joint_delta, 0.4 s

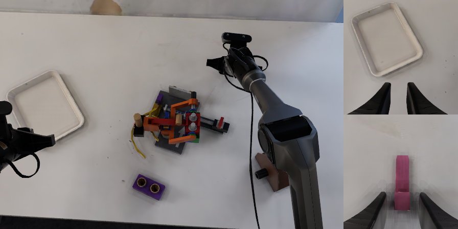R joints 12 144 -116 -17 41 34, 578 -159 19, 49 -6 -87, -12 -99 0, 32. L joints 7 49 -46 -1 54 0, 228 331 247, 58 12 -81, 17 -99 -3, 17. Camera -1 -14 873, 43 4 -90, 6 -100 -2

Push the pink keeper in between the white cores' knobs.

R500501499500500501468 L500500500500500500499
